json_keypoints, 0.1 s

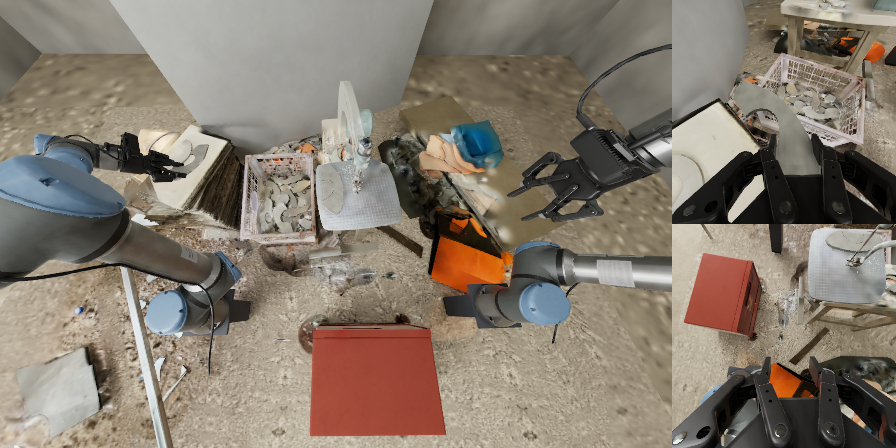R 200 -339 757, -6 34 -94, 99 17 0, 54. L 511 660 489, 30 -64 -71, -90 -43 0, 49. Camera -4 80 1154, 39 -2 -92, -2 -100 1
{"right": {"points": [206.8, -379.6, 869.9, 163.1, -345.5, 757.1, 236.4, -333.0, 757.0]}, "left": {"points": [474.7, 736.6, 574.2, 479.7, 645.4, 489.1, 542.0, 674.9, 489.1]}}

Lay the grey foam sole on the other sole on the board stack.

{"right": {"points": [206.9, -379.6, 869.9, 163.3, -345.6, 757.1, 236.4, -333.1, 757.0]}, "left": {"points": [505.3, 782.1, 542.4, 535.2, 701.2, 457.7, 560.9, 716.2, 457.6]}}
